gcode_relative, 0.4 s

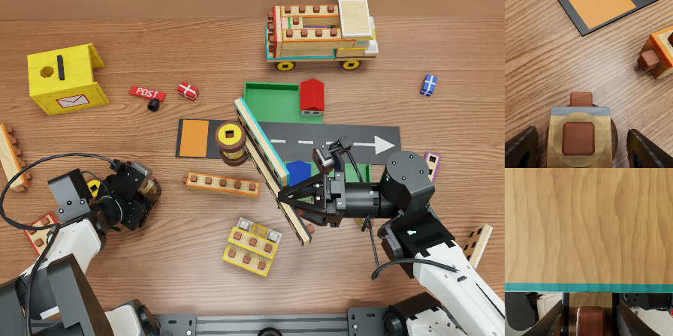R 200 -18 251, 6 99 -8, -6 -8 -100, 31. L 288 262 37, 58 -41 -70, -57 -82 0, 61. Camera 18 44 908, 34 -2 -94, -3 -100 1

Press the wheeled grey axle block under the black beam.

T1 G91 G1 X0.0 Y0.0 Z0.0 A0.0 B0.0 C0.0 S17.2
T2 G91 G1 X-0.7 Y-0.4 Z-1.8 A-0.1 B0.5 C0.0 S21.1
